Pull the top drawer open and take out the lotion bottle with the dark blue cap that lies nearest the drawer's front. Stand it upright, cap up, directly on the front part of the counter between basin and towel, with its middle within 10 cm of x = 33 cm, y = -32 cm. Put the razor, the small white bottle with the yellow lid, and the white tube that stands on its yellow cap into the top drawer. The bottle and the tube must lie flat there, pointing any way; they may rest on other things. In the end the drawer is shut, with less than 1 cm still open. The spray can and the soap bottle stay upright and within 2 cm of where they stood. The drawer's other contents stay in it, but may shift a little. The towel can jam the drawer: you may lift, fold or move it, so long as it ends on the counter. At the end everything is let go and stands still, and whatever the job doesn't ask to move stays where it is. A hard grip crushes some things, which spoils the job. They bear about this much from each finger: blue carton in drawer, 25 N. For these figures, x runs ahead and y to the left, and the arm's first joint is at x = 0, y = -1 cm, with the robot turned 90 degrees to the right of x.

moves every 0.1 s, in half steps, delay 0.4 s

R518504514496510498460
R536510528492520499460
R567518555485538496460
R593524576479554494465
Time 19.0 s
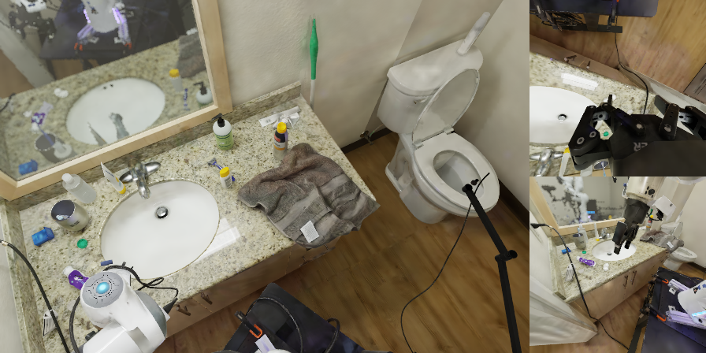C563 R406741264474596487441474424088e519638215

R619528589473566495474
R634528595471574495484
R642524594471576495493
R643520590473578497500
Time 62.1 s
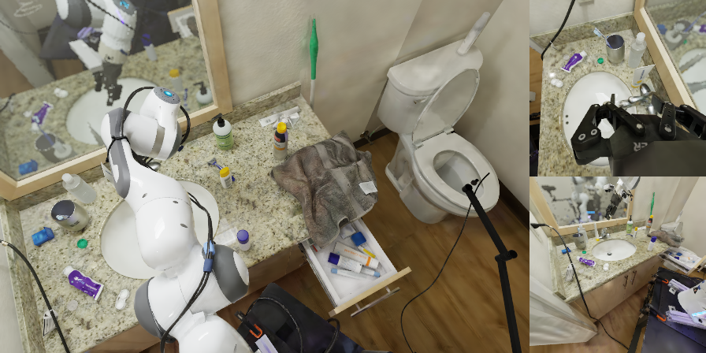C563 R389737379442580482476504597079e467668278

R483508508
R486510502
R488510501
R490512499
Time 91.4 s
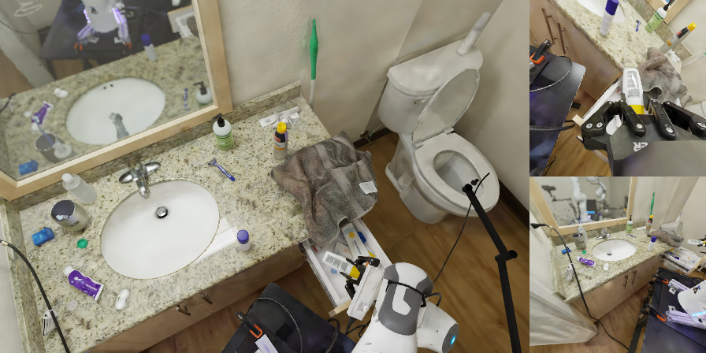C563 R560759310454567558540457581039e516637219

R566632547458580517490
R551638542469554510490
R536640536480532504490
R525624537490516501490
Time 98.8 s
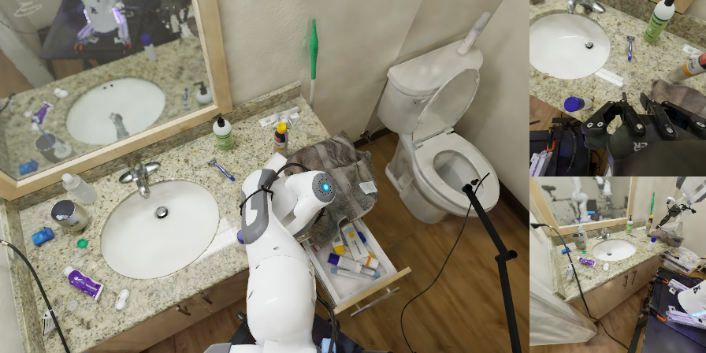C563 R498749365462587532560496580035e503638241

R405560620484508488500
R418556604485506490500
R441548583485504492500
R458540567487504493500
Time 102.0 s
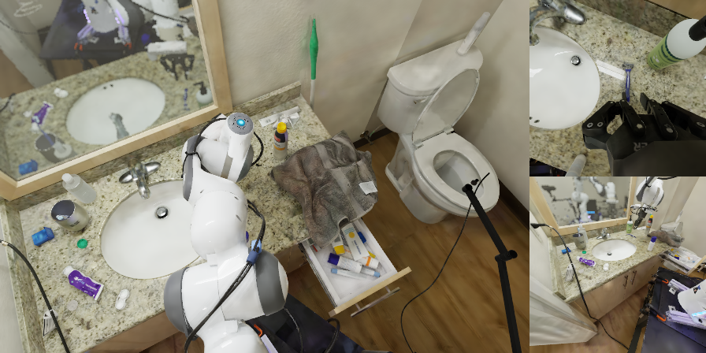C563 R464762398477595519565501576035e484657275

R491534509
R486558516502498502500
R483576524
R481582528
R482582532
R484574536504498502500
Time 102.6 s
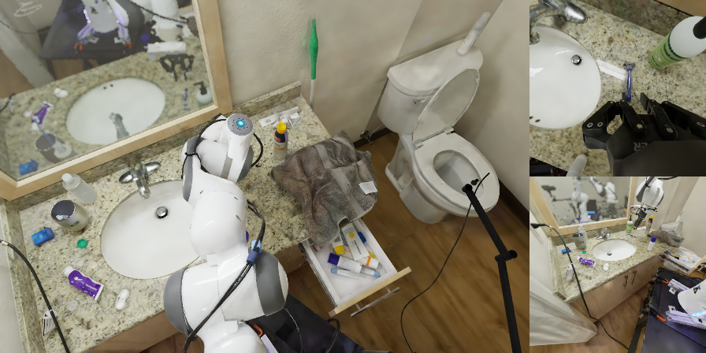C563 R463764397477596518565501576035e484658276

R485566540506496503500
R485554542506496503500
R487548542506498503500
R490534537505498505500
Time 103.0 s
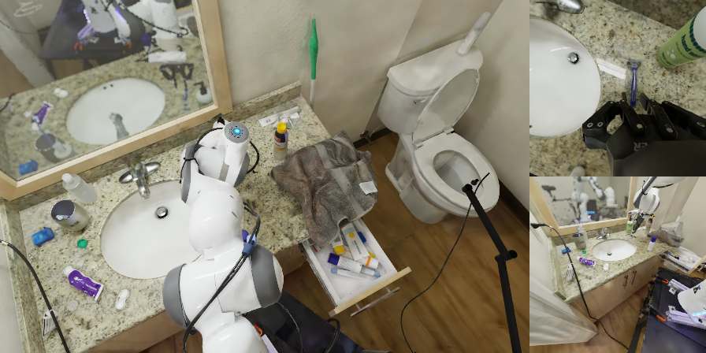C563 R461774397478596518565501576035e482661279

R492524535505498505500
R494516533505498505500
R496512533505498505500
R496510531505498505500
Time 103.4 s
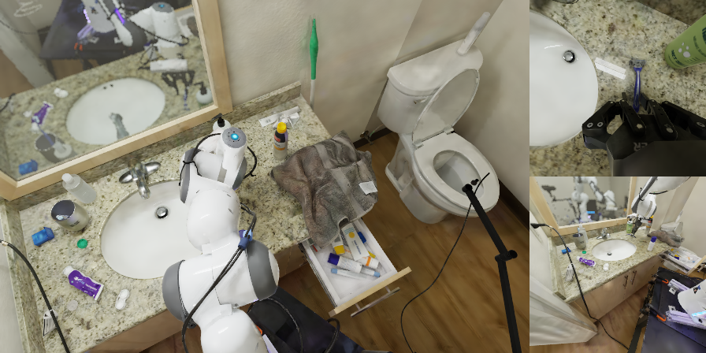C563 R460780398478596518564500577035e480665281

R495512529504498504500
R497512525
R498512518
R497508510
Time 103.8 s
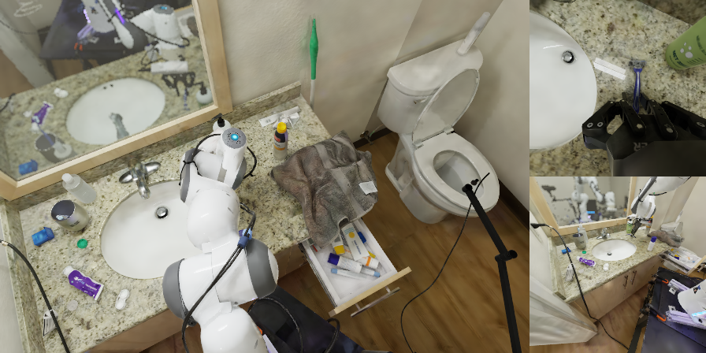C563 R459781399478596518564500577035e480666282

R498502504
hold
R500494498
R502494496
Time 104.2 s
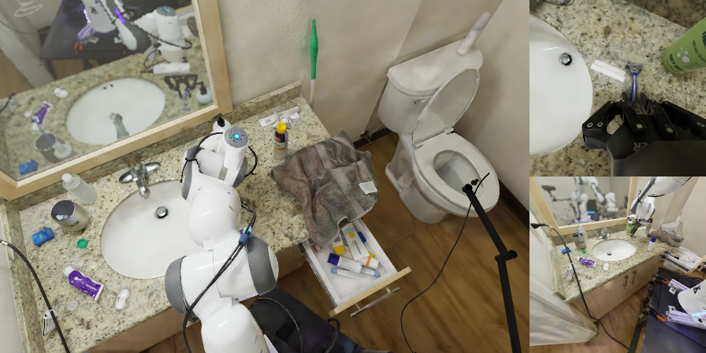C563 R459783402476595520564500577035e480668284

R501496494
R501496494
R501496494
R501496494
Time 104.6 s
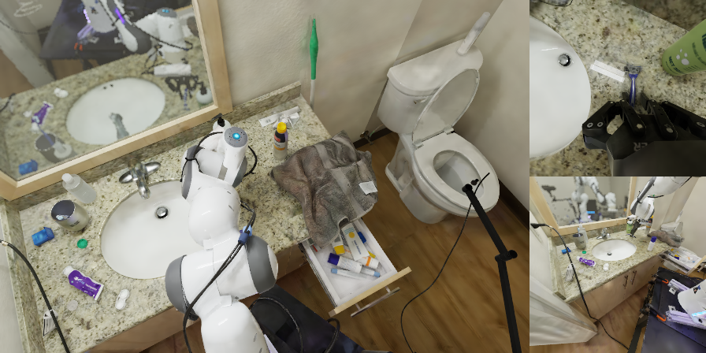C563 R459783403476595520563499577035e480669285

R501496494
R501496494
R501496494
R501498494
R501498494
R501500494
R501500494
R501500494
R502500496
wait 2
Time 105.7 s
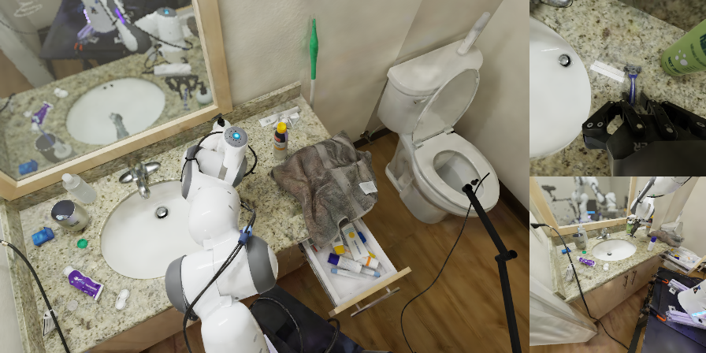C563 R459783403476595520563499577035e480669285

hold
hold
R500502498500500500465
R500504498498500500465
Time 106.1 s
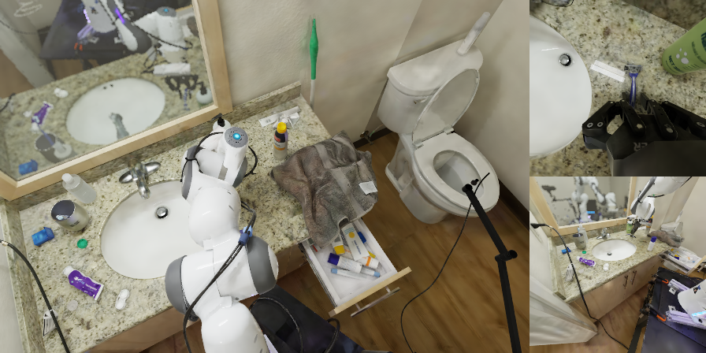C563 R459783403476595520564500577035e480668284

R500504498498500500468
R498502498500500500478
R498502500500500500487
R498502500500500500488
R502482498500500500488
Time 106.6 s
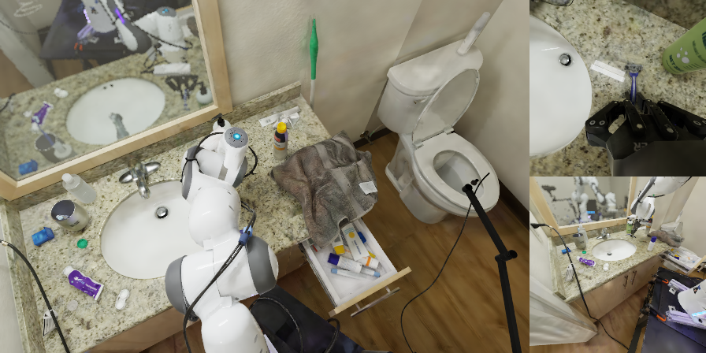C563 R459783402476595520564500577018e480668284

R505464495500500500488
R507442493
R511426489
R513432486
R513444486
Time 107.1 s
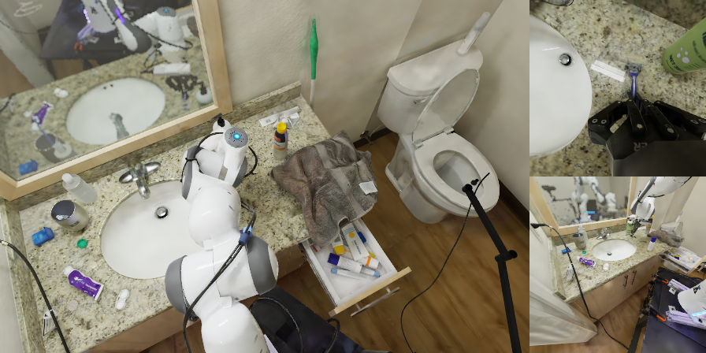C563 R459783402476595520564500577012e480668284

R509468489
R507486491
R505498493
R505502495
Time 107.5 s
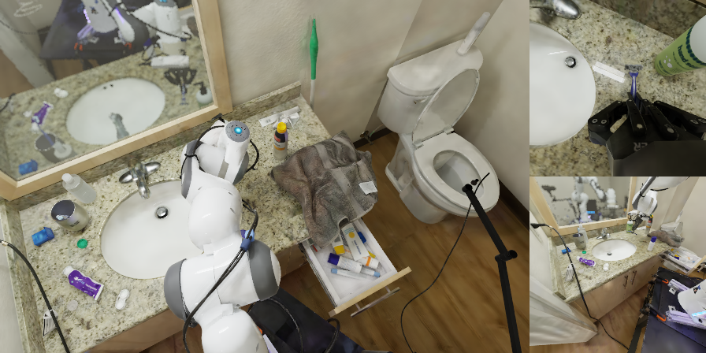C563 R460773402475595520563500578012e481664281

R506502497
R504500500
hold
hold
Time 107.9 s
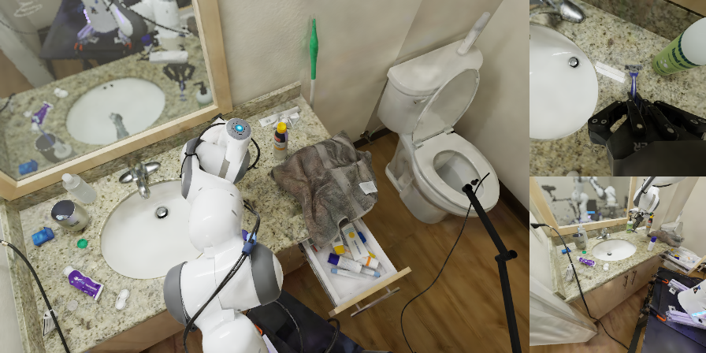C563 R460770401475595520563500578012e482662279

hold
hold
hold
hold
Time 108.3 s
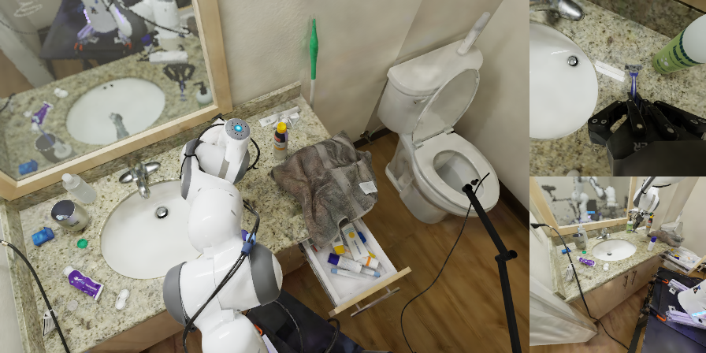C563 R461771401476595520563500577012e482662279

R519492490498496500490
R537486475498490500490
R571474451496482498490
R598464430496474498490
R624454409494466499490
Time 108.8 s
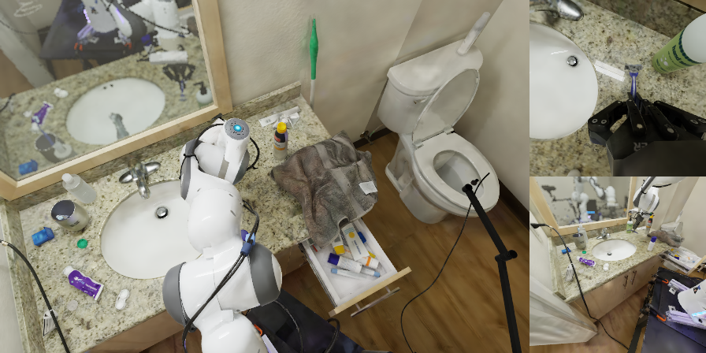C563 R461770401476595520564500577012e482662279

R637448395494462501490
R642444387494458501490
R639444383496458500490
R635450383496458500490
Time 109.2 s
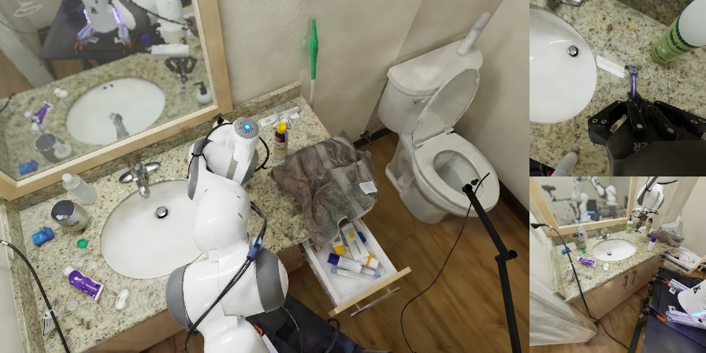C563 R471768395477596516559501581012e485658276

R634454386498458502490
R632460388500456502490
R634464392502456502490
R636470393506458503490
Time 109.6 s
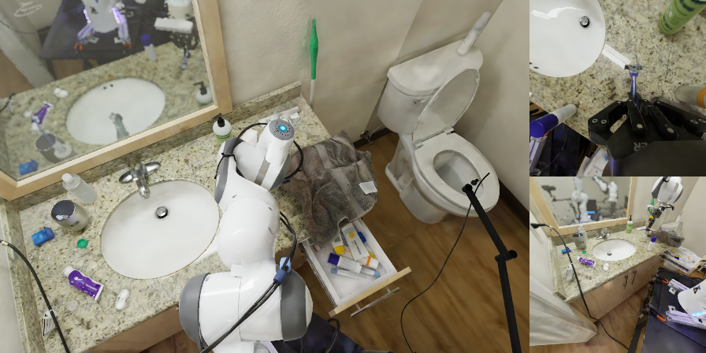C563 R491761383477597508546503588012e493650268

R636474393506458503490
R637482395509458505490
R637486395511458505490
R637498397511458507490
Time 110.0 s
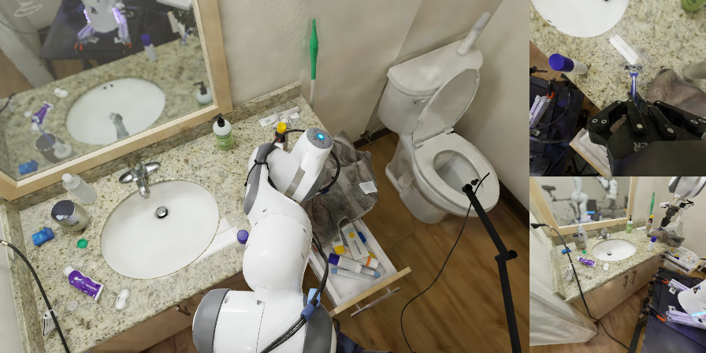C563 R515754364477597501527506596012e502643257

R637510397511456507490
R631532400507454505490
R625552401504454504490
R612580406498454502490
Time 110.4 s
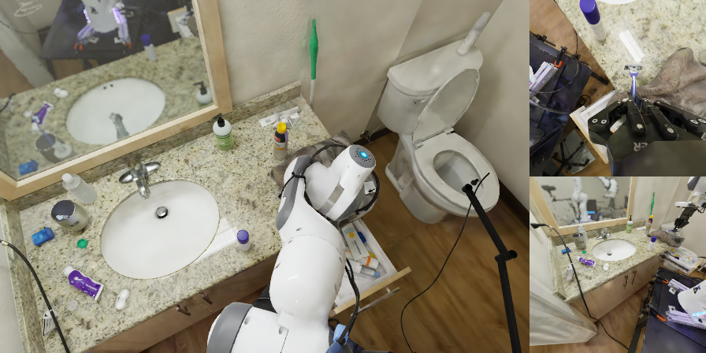C563 R537752348475597498510504599012e508640249

R605606413492454501490
R592632423486454498490
R587650431483454496490
R578654444483458494490
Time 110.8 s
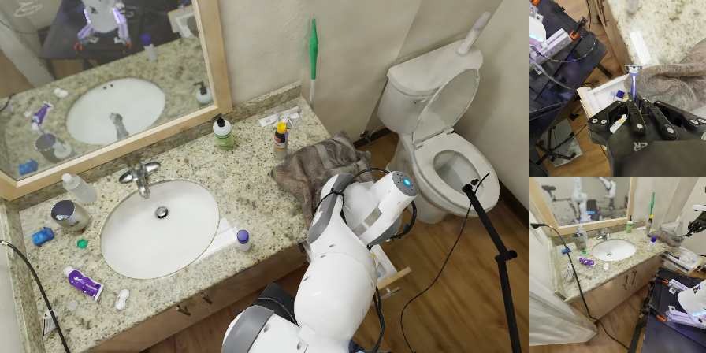C563 R557756331472596495491502600012e512640246

R573648451485460494490
R563630466487468493490
R556614479491472495490
R545600493496478496490
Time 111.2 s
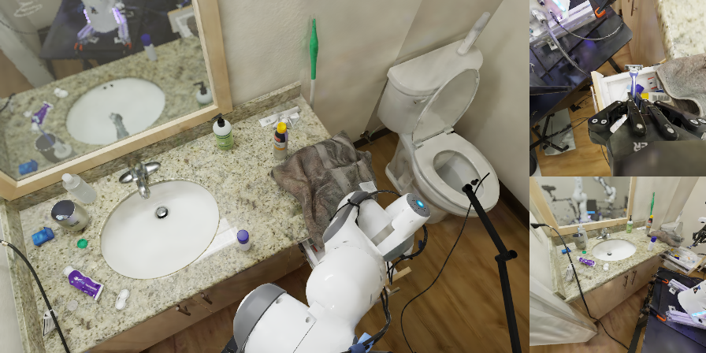C563 R568772316473595484472508596012e515643255

R541592503500482498490
R534590514502488500490
R529592521504492500490
R527584525506494499490
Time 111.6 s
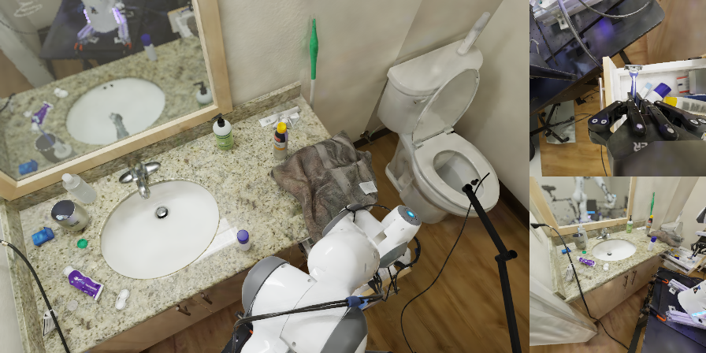C563 R574790307477593472460517590012e517651267

R525576525506494499490
R523556525506494499490
R521538526506494501490
R517526524508494501490
